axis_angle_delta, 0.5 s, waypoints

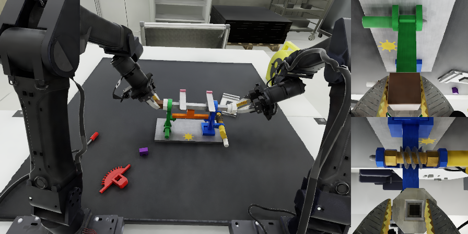R 367 -191 127, 0 87 -50, -100 -1 -2, 25. L 361 99 132, -2 -57 -82, 100 0 -2, 22. Camera -155 38 522, 76 -1 -65, 2 -100 4

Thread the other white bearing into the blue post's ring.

right position: -0.4 -0.1 0.2; rotation: -1.00 0.05 0.00 0.5; gripper: 2.4
left position: 0.0 0.5 0.1; rotation: -0.79 -0.45 0.40 0.6; gripper: 0.0
